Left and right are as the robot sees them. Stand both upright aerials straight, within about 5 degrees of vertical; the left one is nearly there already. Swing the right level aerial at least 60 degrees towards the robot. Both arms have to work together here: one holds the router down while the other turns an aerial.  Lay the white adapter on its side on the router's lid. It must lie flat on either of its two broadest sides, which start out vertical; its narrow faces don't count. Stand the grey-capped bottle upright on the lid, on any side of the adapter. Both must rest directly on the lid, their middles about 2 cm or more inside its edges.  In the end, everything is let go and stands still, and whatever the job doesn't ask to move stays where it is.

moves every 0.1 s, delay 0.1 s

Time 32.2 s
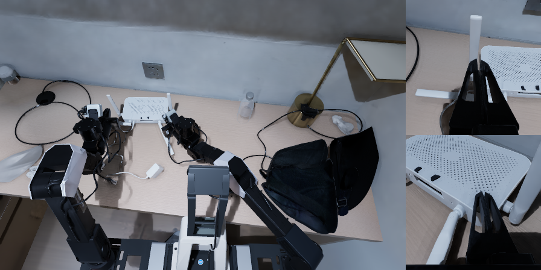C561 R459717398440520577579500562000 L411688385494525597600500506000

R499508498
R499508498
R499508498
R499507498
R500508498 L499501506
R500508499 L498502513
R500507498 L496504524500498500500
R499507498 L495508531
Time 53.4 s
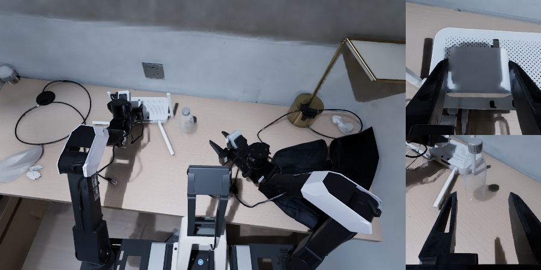C561 R512675350439523576578499562050 L429706404499549587600498503055

L499517515
L499526515
L499524509
L500519504
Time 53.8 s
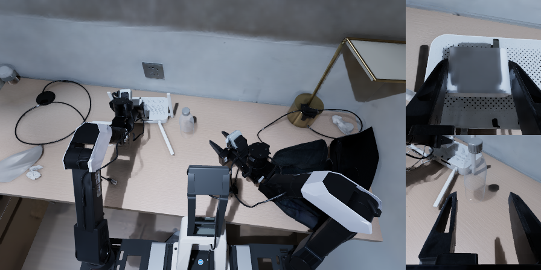C561 R512675350439523576578499562050 L429711409499548588600497503055

L500511500499500501518
L500505500500500500517
L500503499500500500512
L500503499
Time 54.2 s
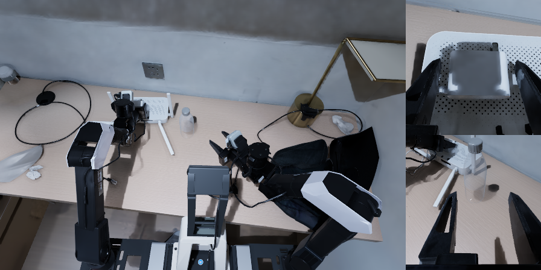C561 R512675350439523576578499562050 L429713410498547588600498503070

L500503499
L500503499
L500503499
hold
L500495500
L500488500
L500477490
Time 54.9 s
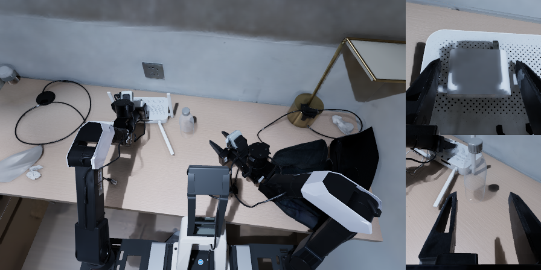C561 R512675350439523576578499562050 L429714410499549587600498503071

L499466481
L504457465503502500490
L510456452504504499490
L523454449506509499494
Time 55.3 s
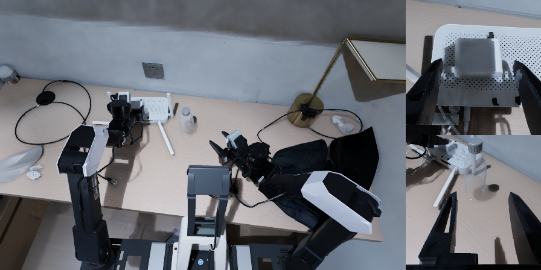C561 R512675350439523576578499562050 L428706400499550587600498502065

L535450453508514499500
L542450455508516498500
L542451455508516498500
L544457460509516498500
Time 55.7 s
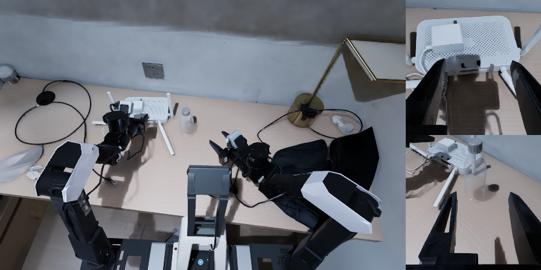C561 R512675350439523576578499562050 L440692383515544588599498485062

L546463464508516498500
L550474473507515498500
L553482479507515498500
L551491486506514499500
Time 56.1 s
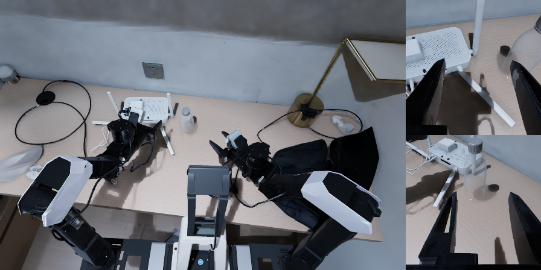C561 R512675350439523576578499562050 L457681371533535587594499465062

L548498489504513500500
L536502494502509500500
L525503496500506500500
L512501498
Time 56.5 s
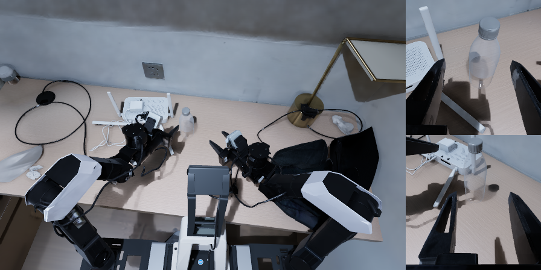C561 R512675350439523576578499562050 L472680367546531583587500451062

L505500499
hold
hold
hold
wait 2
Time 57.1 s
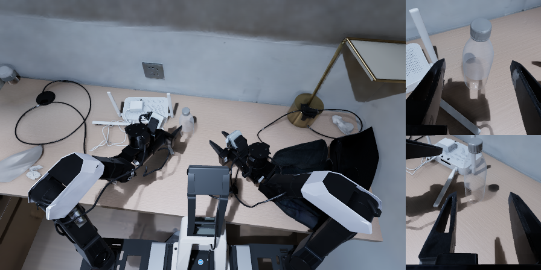C561 R512675350439523576578499562050 L474680367548531582586500450062

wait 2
L504502505501500500491
L507504510501500500491
L514510519500501500495
L518515526
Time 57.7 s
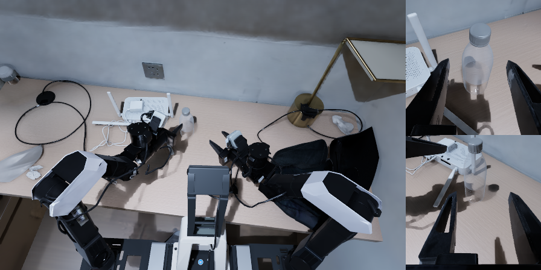C561 R512675350439523576578499562050 L476680369548530583587501450053

L518517526
L517517523
L514514519
L512513517
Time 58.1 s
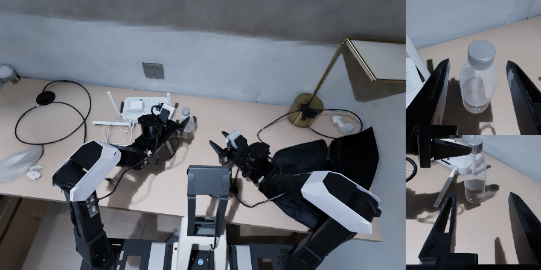C561 R512675350439523576578499562050 L482683379547529583587501450053

L510511513
L508509511
L504506506499501500462
L502503502499501500462
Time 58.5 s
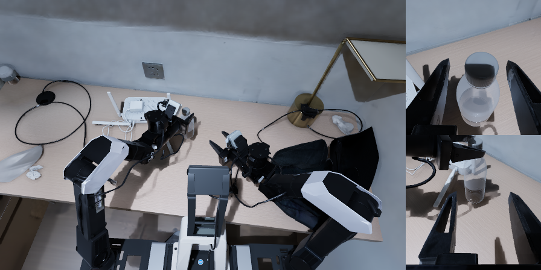C561 R512675350439523576578499562050 L485686384548530583586501450046

L500502500499500500477
L500501500499500500487
L500501500499500499487
L500501500500500499487
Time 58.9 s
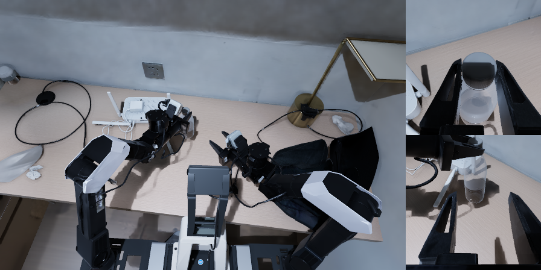C561 R512675350439523576578499562050 L486686384548530582586501449029

L499494500
L500487500
L499473500
L500462499
L500457500
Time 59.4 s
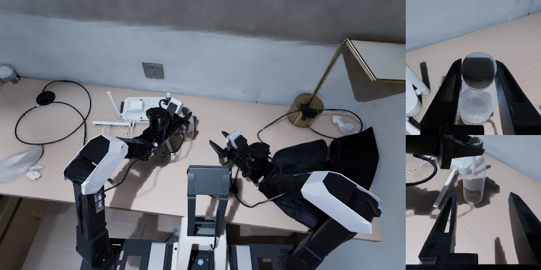C561 R512675350439523576578499562050 L486685384548535580586501449029

L500457501504500497490
L499472500503500498490
L499483500503499498490
L499489500503499498490
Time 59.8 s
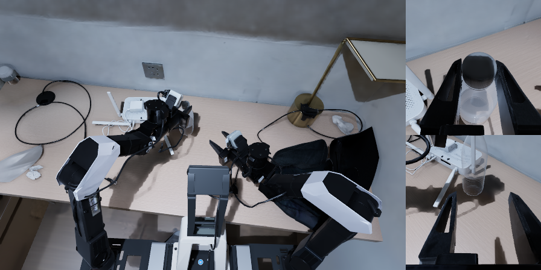C561 R512675350439523576578499562050 L486676384548534581586501448029

L500490500
L500490500
L500490500
L499491500
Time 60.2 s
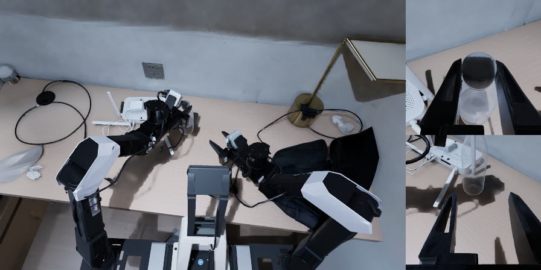C561 R512675350439523576578499562050 L486676384548533581586501449029

L499494500
L500497500
hold
hold
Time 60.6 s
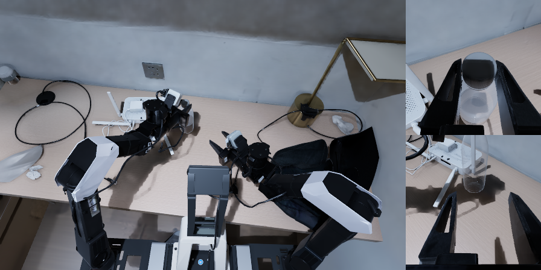C561 R512675350439523576578499562050 L486674384548532582586501449029

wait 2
L493499502500499500490
L486499503500497500490
L468497506500493500490
L453496509500491500490
L443493511500489500490
L440491512500488500490
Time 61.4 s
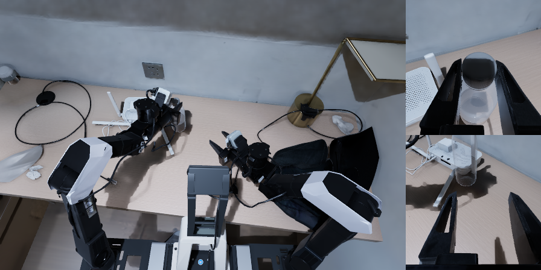C561 R512675350439523576578499562050 L477674385543532584589500455029

L446493516500488500490
L453496520501490500490
L466501527500492501490
L475506534499493501490
